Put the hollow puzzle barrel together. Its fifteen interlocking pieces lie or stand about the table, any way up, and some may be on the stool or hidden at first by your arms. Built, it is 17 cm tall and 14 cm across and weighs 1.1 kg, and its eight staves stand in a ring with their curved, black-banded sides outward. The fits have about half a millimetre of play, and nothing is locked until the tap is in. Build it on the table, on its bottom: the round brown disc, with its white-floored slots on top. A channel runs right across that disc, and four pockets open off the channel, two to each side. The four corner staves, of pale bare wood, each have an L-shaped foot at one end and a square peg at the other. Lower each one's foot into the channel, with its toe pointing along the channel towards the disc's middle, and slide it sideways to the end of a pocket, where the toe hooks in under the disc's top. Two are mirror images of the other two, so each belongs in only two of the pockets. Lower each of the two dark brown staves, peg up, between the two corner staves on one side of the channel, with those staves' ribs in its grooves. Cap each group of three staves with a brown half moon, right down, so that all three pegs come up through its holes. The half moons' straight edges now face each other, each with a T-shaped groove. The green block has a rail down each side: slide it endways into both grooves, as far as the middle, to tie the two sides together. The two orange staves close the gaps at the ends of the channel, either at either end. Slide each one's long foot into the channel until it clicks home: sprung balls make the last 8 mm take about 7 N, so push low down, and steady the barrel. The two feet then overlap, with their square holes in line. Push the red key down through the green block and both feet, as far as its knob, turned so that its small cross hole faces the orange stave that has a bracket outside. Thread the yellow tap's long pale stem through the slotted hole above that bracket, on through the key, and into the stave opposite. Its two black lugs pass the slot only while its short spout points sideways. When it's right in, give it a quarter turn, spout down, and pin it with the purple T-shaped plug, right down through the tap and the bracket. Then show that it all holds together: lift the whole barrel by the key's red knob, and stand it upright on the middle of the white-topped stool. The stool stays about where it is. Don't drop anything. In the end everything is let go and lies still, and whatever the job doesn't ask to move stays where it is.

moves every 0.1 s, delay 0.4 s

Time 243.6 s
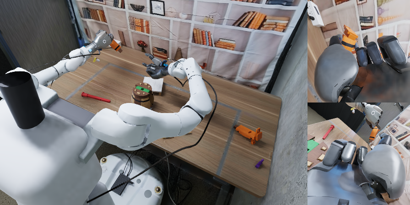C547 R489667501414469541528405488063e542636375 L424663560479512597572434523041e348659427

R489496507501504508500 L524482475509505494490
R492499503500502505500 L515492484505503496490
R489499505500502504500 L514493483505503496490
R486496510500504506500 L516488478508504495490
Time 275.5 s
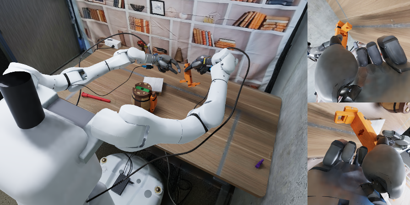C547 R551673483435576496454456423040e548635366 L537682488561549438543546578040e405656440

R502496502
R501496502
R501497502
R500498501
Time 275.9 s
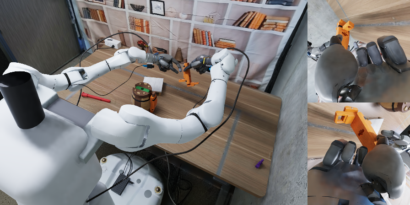C547 R550673484434575496455456422040e548635367 L537681487561550439543544579040e405655440

hold
hold
hold
L505506495501500501500
L510511490
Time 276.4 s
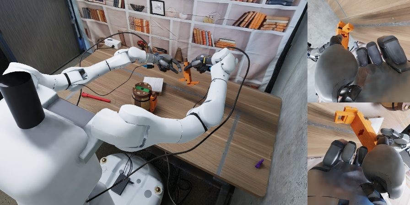C547 R551672484434575497455457422040e548635367 L537681487561550439543544579040e405655440

L509508490
L508508490
L508507492500501501500
L507507490
L506505492
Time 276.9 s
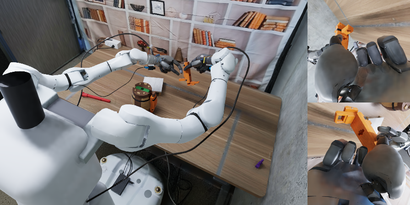C547 R550672484434575497455457422040e548635367 L540684485561551439542544579040e407656439

L506503494
L506503494
L504503495
L504503495
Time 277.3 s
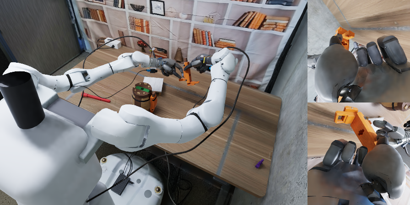C547 R550672484434575497455457422040e548635367 L542686483560552439542545579040e409656438

L505504495
L504503494
L502502496500500500460
L501501498500500500460
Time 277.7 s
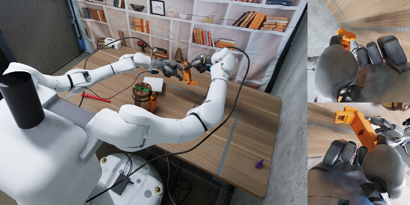C547 R550672484434575497455457422040e548635367 L544687481560552439542544579040e410656437

L501500499500500500486
L500500499500500500486
L500500499500500500486
hold
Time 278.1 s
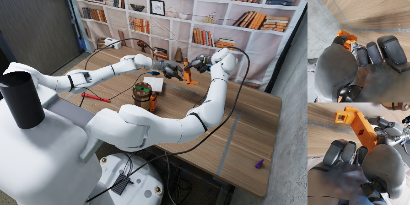C547 R551672484434575497454457422040e548635367 L545688480560552439542544579016e411656437

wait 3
R500500500500500500527
R500500500500500500527
R500500500500500500521
hold
hold
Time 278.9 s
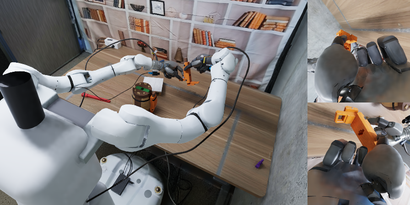C547 R551672484434575497454457422040e548635367 L545688480560552439542544579017e411657437

hold
hold
R510493497 L492501509501499499490
R520485493 L484503517
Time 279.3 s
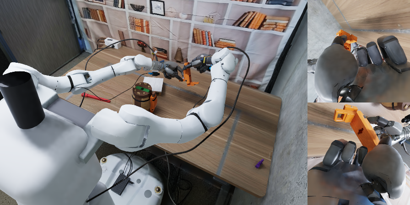C547 R551672484434575497454457422061e548634367 L545689480560552439542545579017e410657437

R502484496501498499500 L477506523501498499490
R478488499501496498500 L476506524501497499490
R465493500501495498500 L478506522501497500490
R464497498501495498500 L478505520501497500490
R465499497501496498500 L476505520501497499490
R462499498501495498500 L474506521501497499490
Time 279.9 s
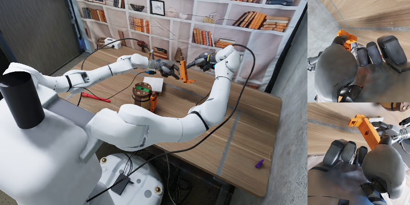C547 R552667483435576496455458421061e549633366 L539690486561552441541543581017e406658438

R476500498500497498500e502499495 L482505514
R476501497500497498500e503499495 L482505512502498500490
R472502495500496497500 L478505513503498499490
R462501495501494497500 L472508518502497500490
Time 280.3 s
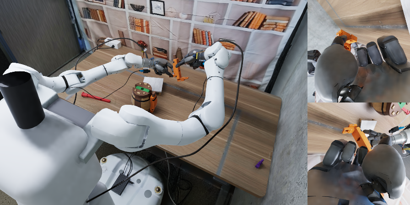C547 R538665482438578493460460418061e549635363 L530692494564553444538541583017e400659439

R475503496500496498500 L480507513
R477505495500496498500 L481505510502498500490
R471506494501496498500 L476505509503498499490
R462507492501494497500 L469510513504497500490
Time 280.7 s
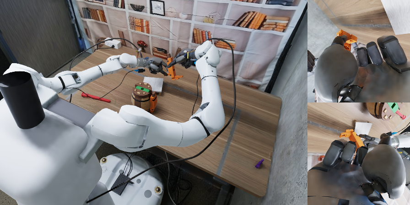C547 R524665481441580490464462415061e550636362 L520695500566555448535539585017e394661439

R476507494500496498500 L479509509502498501490
R477507494500496498500 L480507506502498501490
R472509492501495497500 L475506506504498501490
R464511489501493497500 L467511509505497501490
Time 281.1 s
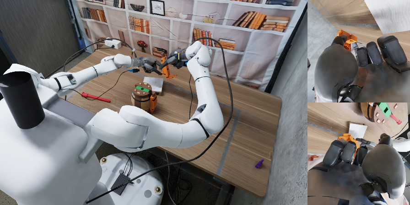C547 R513666478445582487468464412061e549638361 L511697504567557452533535588017e388662438

R476508492500496498500 L478509505503498501490
R477509492500496498500 L479509503503499501490
R473511490501494497500 L474507503504499501490
R465514487500493497500 L467511505505498502490
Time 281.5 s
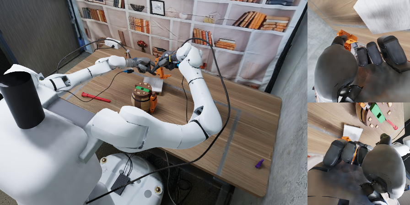C547 R504668476448584485472466410061e548640361 L504699506568559456530532590017e381664436

R476510491500496498500 L478509503503498502490
R477509491501495498500 L479508500503499502490
R474512490501494497500 L474508500505500502490
R466515486500493497500 L466512502506499503490
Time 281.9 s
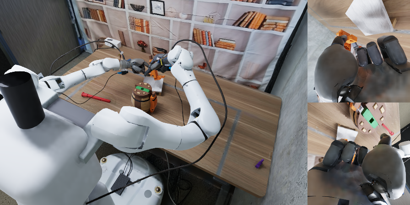C547 R493672471453586481478468408061e547642360 L492703508567563462527527592017e373665434

R476510491500496499500 L477510501503499502490
R478510491500496498500 L479509498504500502490
R475513489501495497500 L474508497506501502490
R465515485501492497500 L467511498506501503490
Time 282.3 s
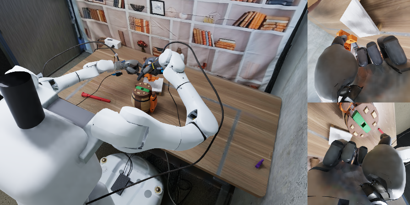C547 R482676467458588479484470406061e546644361 L483707509565568466526522594017e365665431

R477511490500495498500 L478509499503500503490
R478511490500495498500 L480509496504501503490
R476514488501495497500 L476508492506502503490
R468517484501493497500 L469512491506502504490
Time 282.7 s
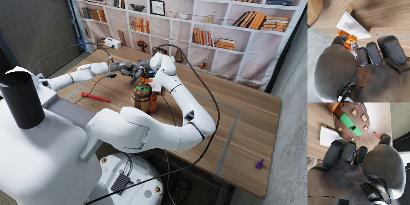C547 R472681463463590477490472405061e544646362 L473710508563572471526516595017e358664428

R478512488500495498500 L479510493503501503490
R480513488500495498500 L482509489503502503490
R478517486501494497500 L480508484505503503490
R471521481501493497500 L475511480506504504490
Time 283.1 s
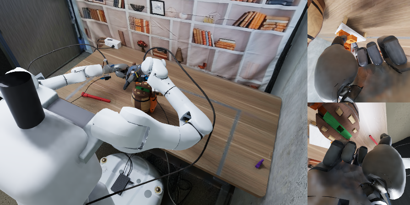C547 R463686459469592476496473404061e542648363 L464713506559577475527511596017e351662425

R480515486500495499500 L482510486503503503490
R483516485500495499500 L486508484503503503490
R484521484501494497500 L486507479504503503490
R479526478500493497500 L484509473504504503490
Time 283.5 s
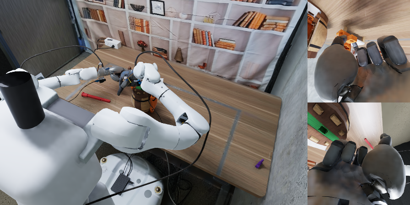C547 R455691453475593475503474403061e540651364 L456716500555581478531506595017e344660422

R484517484499495498500 L488508481502503502490
R488518484500495498500 L492507484502502502490
R490522483501495498500 L494506484502502502490
R490524480500495498500 L494507483502502502490
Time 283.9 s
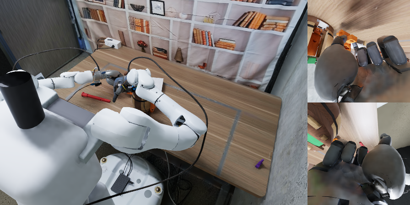C547 R449699447480594474509475404061e539653363 L451719493550584480535502594017e338657419

R492520483500496498500 L494507486
R494516487500497498500 L498506492500501501490
R496514489500497499500 L500507496e500499502
R497511491 L501505498
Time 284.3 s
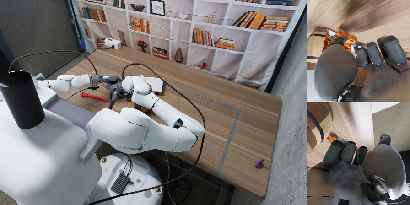C547 R445707441484595473515475404061e538656362 L449722486547586481538500593017e335655416

R499509493500499499500 L502504499
R499508494 L501503500
R498507494500498500500 L501503500
R499508495 L502503499
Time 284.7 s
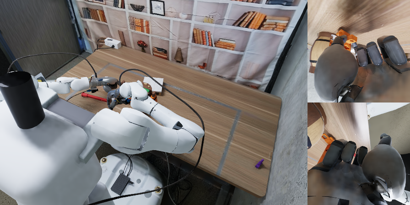C547 R443711437487595473518475405061e537657360 L448724483546586480539501592017e334655416

R499508495 L502503499
R500507496500499499500 L502502500
R500504497 L501501501
hold
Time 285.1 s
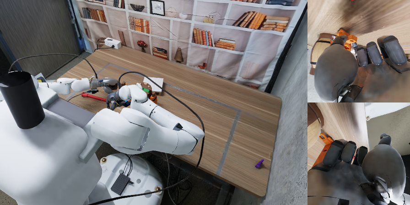C547 R442714435488596473520476405061e537658359 L449726483546586480539501592017e334655416

L500500502
hold
hold
hold
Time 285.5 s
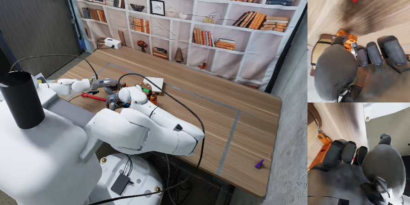C547 R442715434489596473520476405061e537658358 L449726483546586480539501592017e335656415

hold
L501500500
L503499499
L503499499499499499490
L504499498
L503499498
L503500498
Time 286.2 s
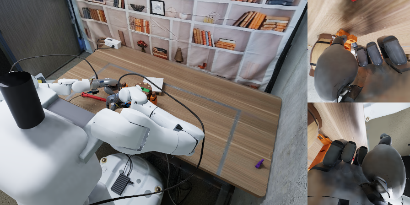C547 R442716434489596473520476405061e537658358 L450726483546586480538501592017e335656415

L502500498
L503500497
L503500498
L503500498
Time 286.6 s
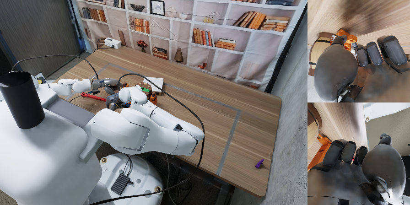C547 R442716434489596473520476405061e537658358 L451726483547586480538501593017e335656415

L504500497
L507500496
L509499494
L510499493
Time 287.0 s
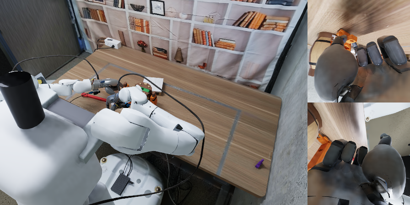C547 R442716434489596473520476405061e537658358 L451726483547586480537501593017e335657415

L510499492
L510499492
L508499492
L505499493
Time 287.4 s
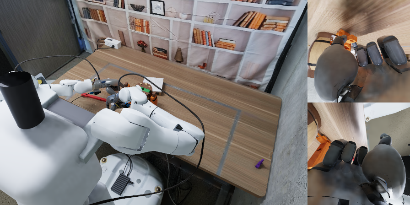C547 R442716434489596473520476405061e537658358 L453726483547586481537501593017e336658415

L504499495
L501500497
L501500497
L501500497
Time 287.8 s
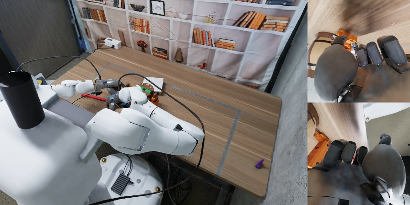C547 R442716434489596473520476405061e537658358 L455726481547586481537501593017e337659415

L501500498
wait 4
L496500501
L491500503
L488501506
L487501508
L489501508
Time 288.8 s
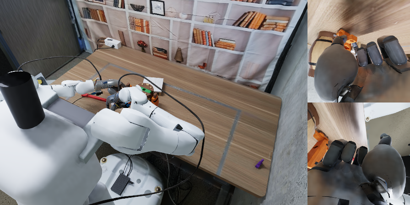C547 R442716434489596473520476405061e537658358 L456726480547586480538501593017e337658415

L490500508
L490500508
L490500508
L492499508
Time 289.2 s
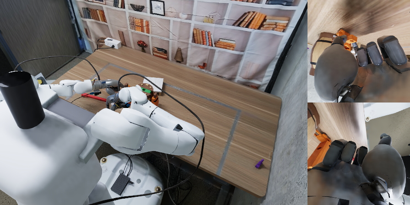C547 R442716434489596473520476405061e537658358 L452726481547586479539501592017e336657415

L495499507
L497499505
L497499505
L497499505
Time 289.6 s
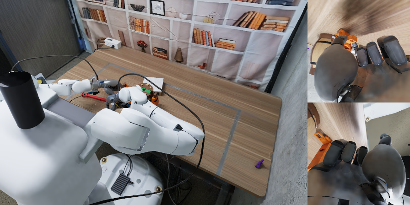C547 R442716434489596473520476405061e537658358 L450726482547586479538502592017e335656415

L497499505
L498500504
L499500502
hold
hold
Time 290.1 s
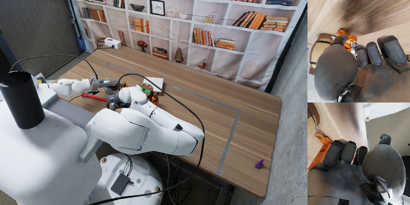C547 R442716434489596473520476405061e537658358 L450726483547586479538501592017e335656415

hold
hold
L503500499500501499490
L505500499
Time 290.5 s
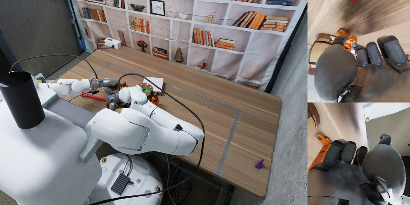C547 R442716434489596473520476405061e537658358 L449726483547586480538501593017e335656415

L508500498499502499490
L508500497499503499490
L505500499
L503500500
L502500499
L502500499
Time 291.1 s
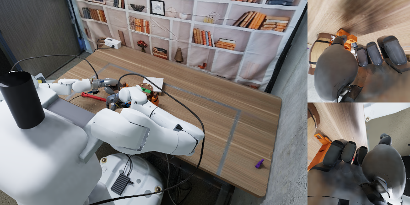C547 R442716434489596473520476405061e537658358 L451726483548585478539501592017e335656416

L502500499
L502500499
hold
hold
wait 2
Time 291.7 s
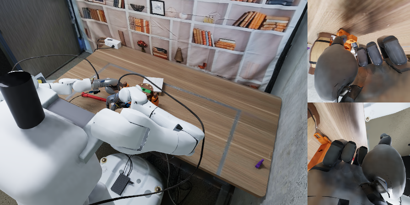C547 R442716434489596473520476405061e537658358 L452726483548585478540501591017e336657416

L501500499
L503500498
L504500498
L504500497
L504500498
L503500499
L503499499
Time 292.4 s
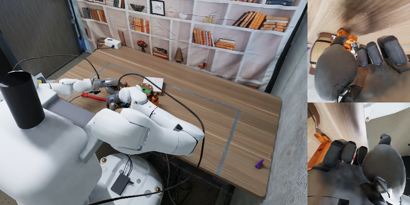C547 R442716434489596473520476405061e537658358 L453726482548585478541501591017e337657416

L503499499
L503499499
L502500499
L504500498
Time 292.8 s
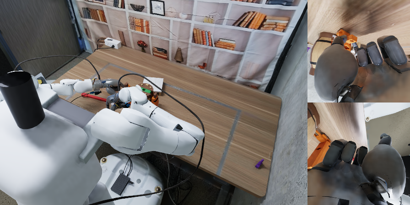C547 R442716434489596473520476405061e537658358 L454726482548585478541501591017e337658416

L506500497
L507499497
L507499497
L507499497
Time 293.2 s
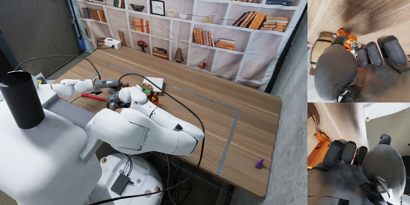C547 R442716434489596473520476405061e537658358 L455726481548585478541501591017e337658416

L507499497
L505499498
L502499499
hold
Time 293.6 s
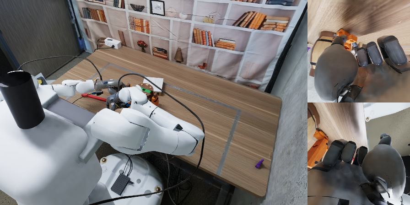C547 R442716434489596473520476405061e537658358 L457726480548585478541501591017e338659416

hold
hold
hold
L501500500
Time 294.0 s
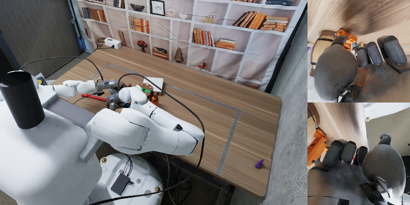C547 R442716434489596473520476405061e537658358 L458726479548585478541501591017e339660416

L502501499
L503501499
L504500499
L504499499
L504499499
L505499498
L506499498
L506499497
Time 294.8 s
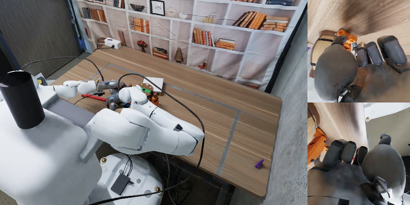C547 R442716434489596473520476405061e537658358 L459726479548585478541501591017e339660416

L505499498
L503500498
hold
hold
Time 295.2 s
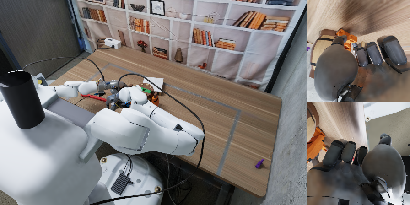C547 R442716434489596473520476405061e537658358 L461726478548585478540501591016e340661416

hold
L503500499
L506500498
L505500498
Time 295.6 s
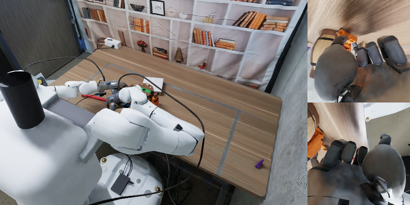C547 R442716434489596473520476405061e537658358 L462726478548585478540501591016e340661416

L505500499
L506500499500501500490
L505500499
L502499501
hold
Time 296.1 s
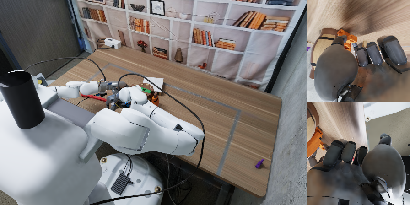C547 R442716434489596473520476405061e537658358 L463726477548585478541501591016e341662416

hold
hold
L500500501500500500520
L500500501500500500520
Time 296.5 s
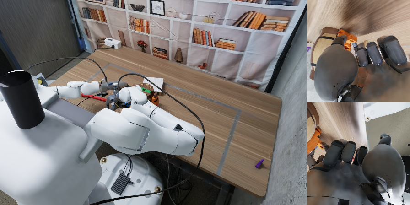C547 R442716434489596473520476405061e537658358 L465726477548585477541501591016e342663416

L500500500500500500515
hold
hold
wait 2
R507497490499501501460 L495492502
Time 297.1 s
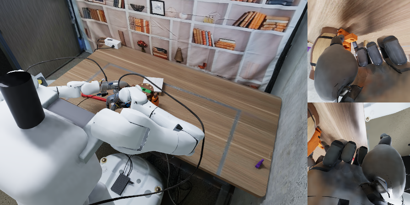C547 R442716434489596473520476405061e538658358 L465726477548585477541501591030e342662416

R515494481499502503460 L491483504
R520492474498503504465 L491482504498499498500
R521492472498503504480 L493486502496499497500
R518493476499502504500 L494492499496500498500
R520494477499502505500 L495493499496499498500
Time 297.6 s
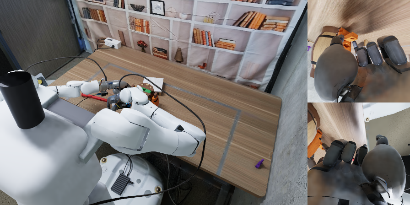C547 R445715431487595472519475405021e540656354 L464722477548585477542501591030e341661416

R523494475498504506500 L497493498494498496500
R526495475498505506500 L497494498494499496500
R529497478498507509500 L496499500493498495467
R532499482498509511500 L495503502491496494467
